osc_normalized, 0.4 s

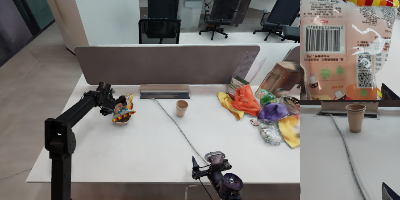R 237 -263 117, 94 22 -26, 22 -97 -3, 88. L 543 164 103, 44 -34 -83, 18 -88 45, 88. Camera -71 -33 807, 70 2 -72, 1 -100 -1

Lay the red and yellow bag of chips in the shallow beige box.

[0.000, 0.000, 0.000, 0.000, 0.000, 0.000, -1.00, -0.158, 0.107, 0.284, 0.003, 0.004, 0.001, -1.00]
